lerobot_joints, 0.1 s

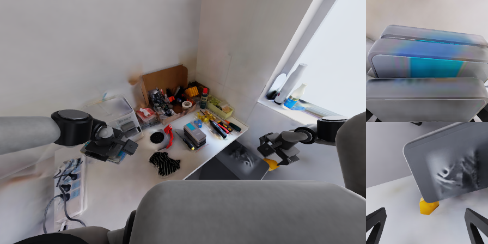R joints -31 104 -54 -132 -16 2 -52, 329 -339 138, 0 0 -100, 94 34 0, 89. L joints -99 86 -116 -125 -18 26 -59, 306 353 209, 6 30 -95, -98 19 0, 71. Torso joints 635. Base. Camera 64 59 620, 70 0 -71, 0 -100 0
{"right_j1.pos": -30.6, "right_j2.pos": 104.5, "right_j3.pos": -53.7, "right_j4.pos": -132.4, "right_j5.pos": -15.9, "right_j6.pos": 2.5, "right_j7.pos": -52.0, "right_grip.pos": 99, "left_j1.pos": -98.7, "left_j2.pos": 86.3, "left_j3.pos": -115.7, "left_j4.pos": -124.5, "left_j5.pos": -17.6, "left_j6.pos": 25.7, "left_j7.pos": -59.1, "left_grip.pos": 79, "t1.pos": 635.4, "forward.pos": 0.0, "left.pos": 0.0, "turn_left.pos": 0.0}

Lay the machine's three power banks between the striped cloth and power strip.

{"right_j1.pos": -30.6, "right_j2.pos": 104.5, "right_j3.pos": -53.7, "right_j4.pos": -132.4, "right_j5.pos": -15.9, "right_j6.pos": 2.5, "right_j7.pos": -52.0, "right_grip.pos": 99, "left_j1.pos": -98.5, "left_j2.pos": 87.0, "left_j3.pos": -119.7, "left_j4.pos": -124.9, "left_j5.pos": -22.5, "left_j6.pos": 22.0, "left_j7.pos": -55.2, "left_grip.pos": 55, "t1.pos": 635.4, "forward.pos": -0.1, "left.pos": -0.1, "turn_left.pos": 0.0}
